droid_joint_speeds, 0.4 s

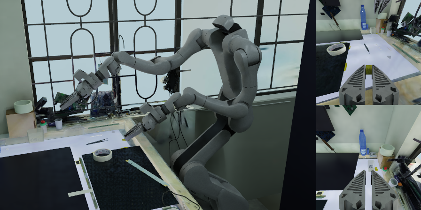R joints -20 0 -13 -65 25 -59 -23, 859 -133 188, 80 0 -59, 0 -100 0, 21. L joints 82 -4 27 -120 0 55 17, 549 -7 19, 80 -17 -57, -20 -98 0, 24. Camera 955 1633 814, -31 -89 -34, -94 33 0

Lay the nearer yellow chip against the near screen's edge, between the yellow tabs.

[0.00, 0.00, 0.00, 0.00, 0.00, 0.00, 0.00, 0.81, 0.00, 0.00, 0.00, 0.00, 0.00, -0.01, 0.00, 0.74]
